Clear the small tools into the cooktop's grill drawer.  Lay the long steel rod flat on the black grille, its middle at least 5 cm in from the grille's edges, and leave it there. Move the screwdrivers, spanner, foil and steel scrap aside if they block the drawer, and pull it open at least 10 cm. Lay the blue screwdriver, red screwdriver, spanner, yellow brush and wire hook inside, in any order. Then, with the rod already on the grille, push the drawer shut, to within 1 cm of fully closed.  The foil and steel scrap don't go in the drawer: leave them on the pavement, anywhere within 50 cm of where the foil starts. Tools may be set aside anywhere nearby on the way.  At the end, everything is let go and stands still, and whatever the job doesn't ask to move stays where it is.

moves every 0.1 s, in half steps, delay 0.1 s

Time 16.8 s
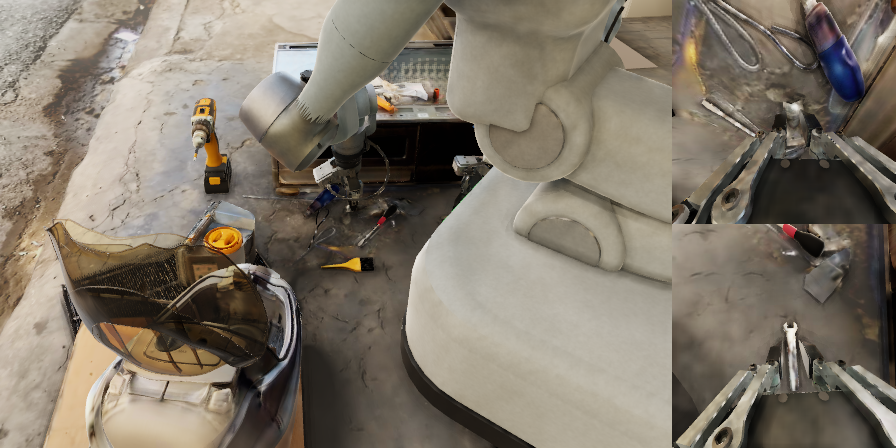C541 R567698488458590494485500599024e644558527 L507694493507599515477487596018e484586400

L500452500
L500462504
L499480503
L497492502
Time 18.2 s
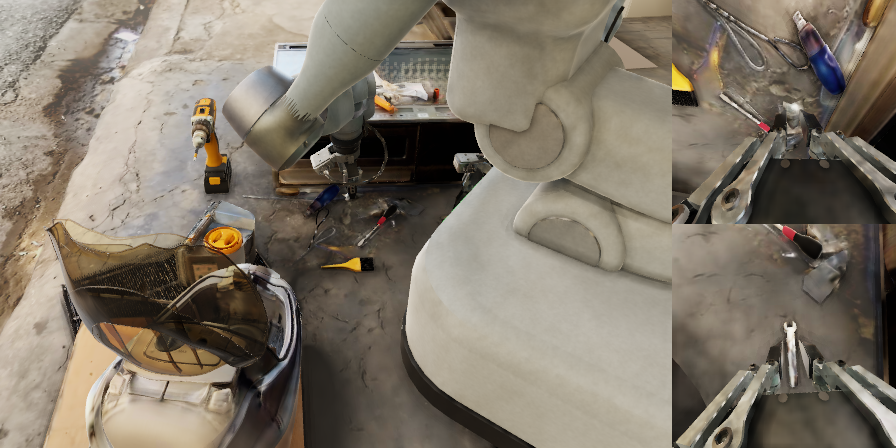C541 R568694488459591494485500599024e644556528 L504686492507599515477487596017e479583397

R445422493500494500509 L402492491497506499490
R432444496505482501506 L387502486
R443472499509468499500 L389504485498502501490e483488491
R441490498510464497500 L391506486498504501490e490490495
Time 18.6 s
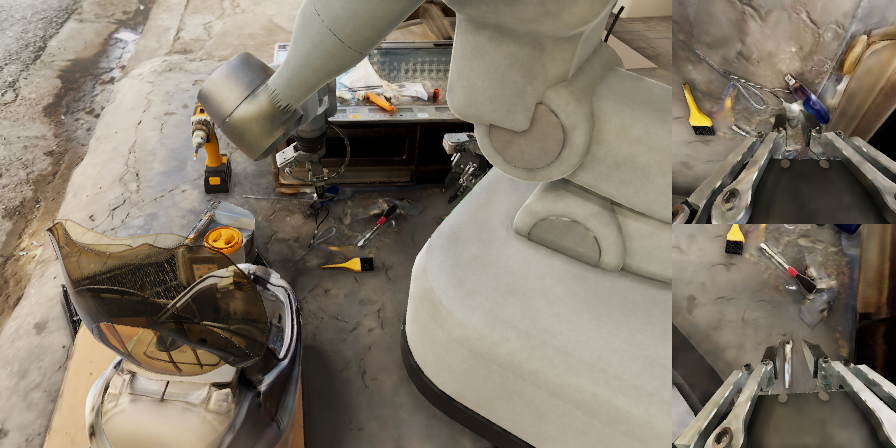C541 R559683487462592492472497596033e642553532 L483684489508599514482488598017e473578395

R434496500510464497500 L393508485496502500490
R424494497511464498500 L390508484496504500490
R424496501512464497500 L389508485496504500490
R426496500511464498500 L411528488
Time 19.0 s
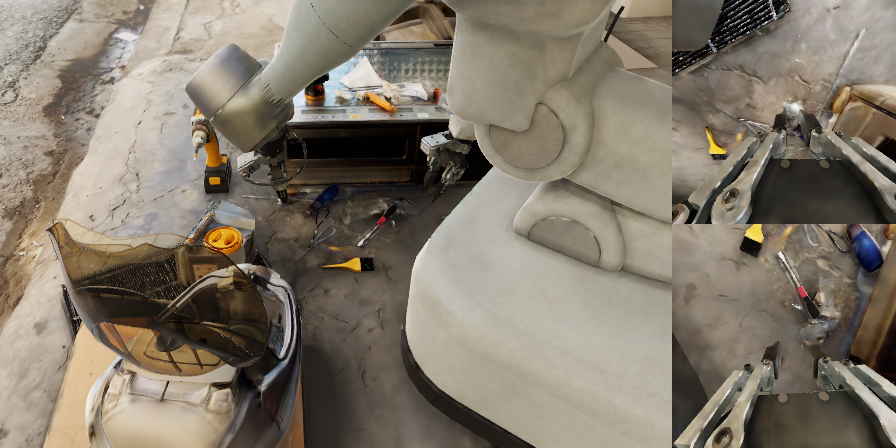C541 R547682487468594490447492585032e633558534 L463686486510599511486491599017e471576396

R428496501511464498500 L437546491e514508531
R441500503511466496500 L473552493e522516529
R447500501511464496500 L492548495
R448508503510470497500 L502534496
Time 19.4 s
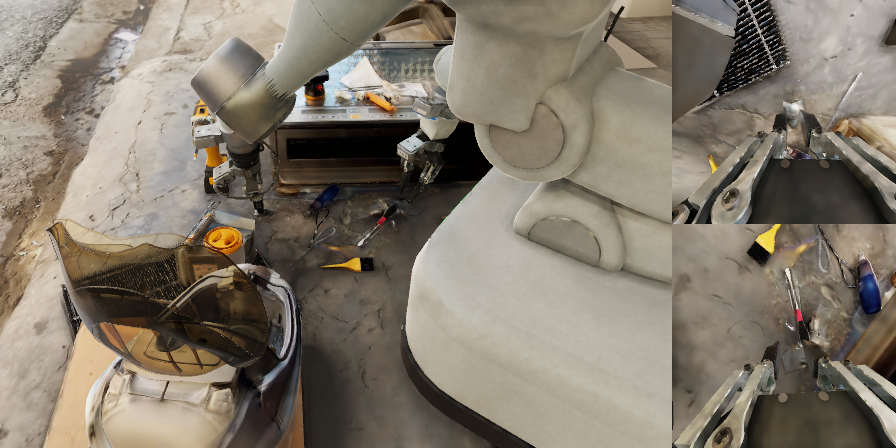C541 R537682486473596489430489570033e621562538 L455693486509599511485491598017e472575401

R442516504510478497500 L502524496
R460522503508484498500e390486531 L502512496498502501517
R477522509509484499500e432492515 L503506498500502500517
R496516505504492500500 L504504500499502498515
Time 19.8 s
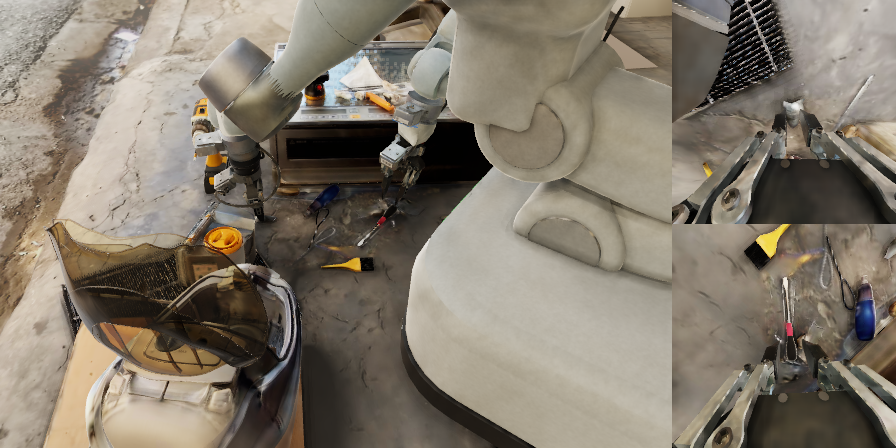C541 R528685486477597490420487558033e602561544 L454696485509599510485491598023e473576403

R497506502 L503504498499500498505
R496500500
hold
hold
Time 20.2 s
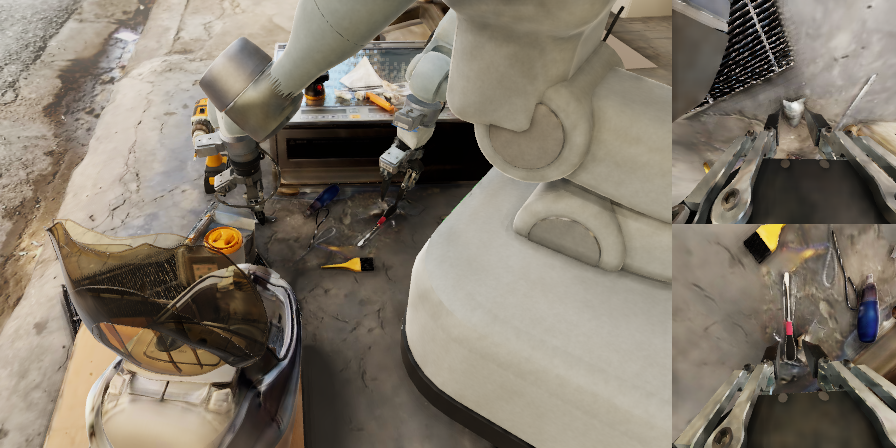C541 R528686486477597491419486556033e599562544 L455697485509599510485492599033e473576403

hold
R489526493 L505472501
R480552486 L507444500
R485554490 L510414505
R492542498 L515396510
R495526503 L524392502511504503527
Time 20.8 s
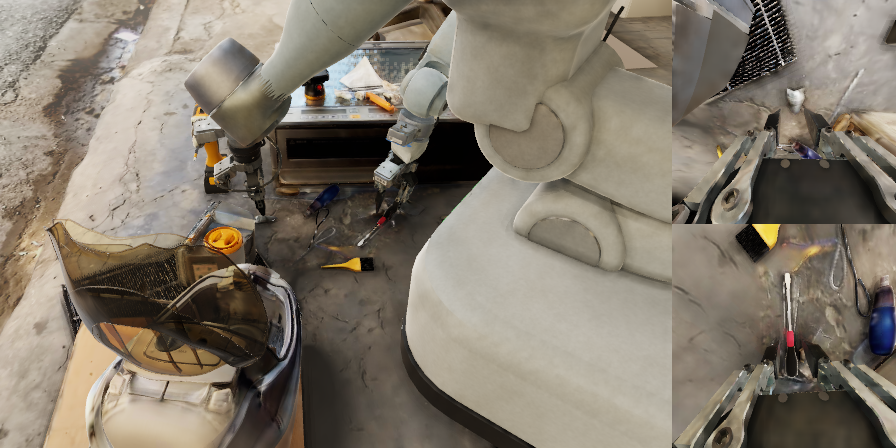C541 R525694484477597490418486556033e595566541 L456686483509599508484493599033e470574395

R497516499 L532394490520506507527
R497508499500498500486e482498501 L543412463526506508519e500496365
R498506497499498498486e481494504 L556426453533508508505e517496350
R497502502500498500490 L561444442536508509531
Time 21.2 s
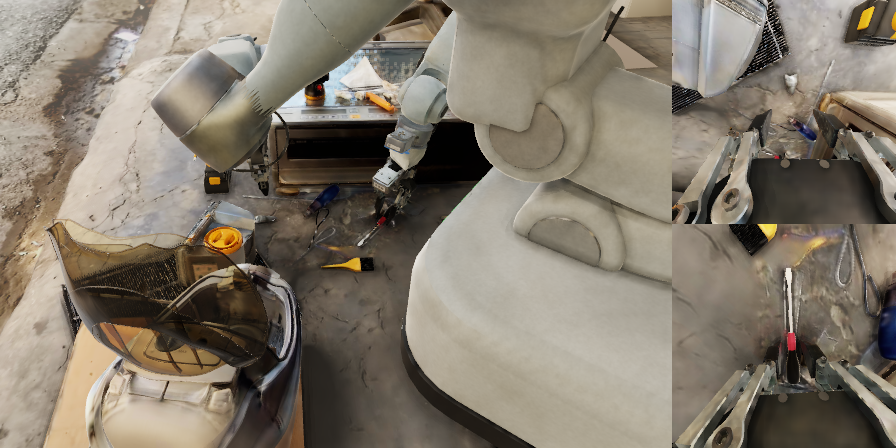C541 R525698484477597490418487556022e593567540 L462665477504597525488476596059e467570371

L554456438534508510530
R501500502500500500481 L548470441528508509521
R501500502500500500481 L539482444525506506506
R499488503500500500485e487486510 L527488460518504503500
